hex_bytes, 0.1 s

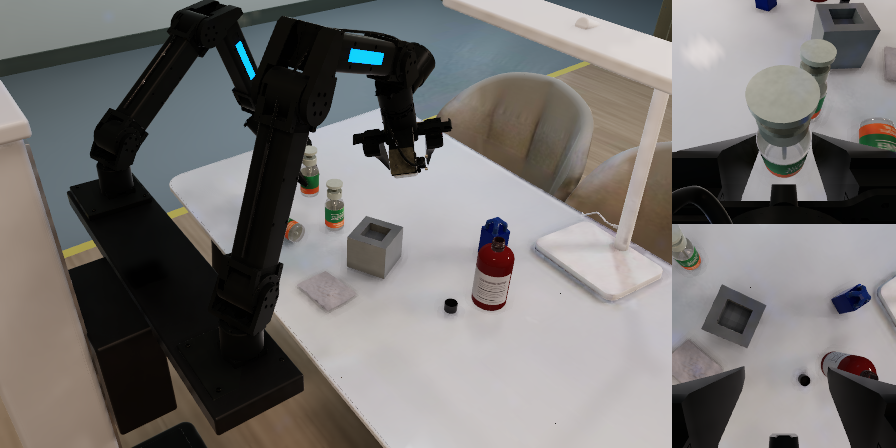R 131 581 1034, 21 93 31, 98 -19 -8, 64. L -61 780 1314, 68 62 -39, -51 1 -86, 45. Camera 871, 0 57 82, 100 0 0

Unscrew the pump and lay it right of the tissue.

7E980582C80E7D87F941B8A08077957EB7FC81EA34
